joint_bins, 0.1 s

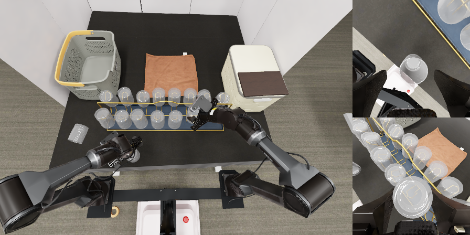R joints 28 76 -51 16 34 -35, 296 -126 218, 46 42 -78, 75 -66 9, 66. L joints -49 78 -38 12 57 -100, 152 184 115, 11 14 -98, 69 -73 -3, 97. Camera 0 0 850, 40 -6 -92, -5 -100 4

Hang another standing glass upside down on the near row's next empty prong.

128 131 131 132 123 123 141 128 131 131 129 122 127 250
